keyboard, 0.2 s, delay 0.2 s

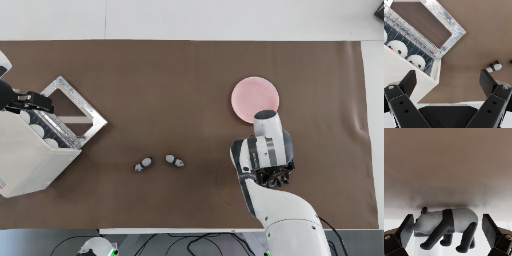R 345 866 -129, 33 62 -71, 91 -2 41, 88. L -421 554 107, 2 100 -9, 100 -2 0, 88. Camera 879, 0 99 11, 100 0 0

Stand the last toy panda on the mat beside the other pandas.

-
